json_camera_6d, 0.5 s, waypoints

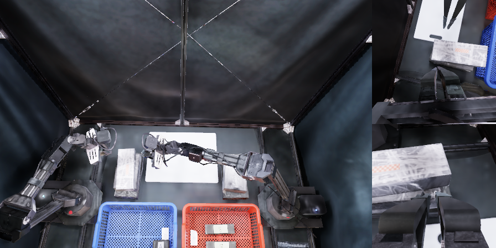R -196 138 1168, -82 18 54, 11 -88 47, 0. L -349 124 1142, 49 27 83, 28 85 -44, 0. Camera 1255, 3 -46 -89
{"right": {"position": [-0.196, 0.138, 1.168], "rotation": [-0.556, -0.442, -0.704, 0.108, -0.878, 0.466], "gripper": 0.000}, "left": {"position": [-0.349, 0.124, 1.142], "rotation": [0.827, -0.448, -0.341, 0.278, 0.852, -0.443], "gripper": 0.000}}

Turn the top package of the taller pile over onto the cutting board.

{"right": {"position": [-0.210, 0.113, 1.156], "rotation": [-0.513, -0.447, -0.733, 0.118, -0.882, 0.456], "gripper": 0.000}, "left": {"position": [-0.349, 0.124, 1.141], "rotation": [0.827, -0.447, -0.341, 0.277, 0.852, -0.444], "gripper": 0.001}}
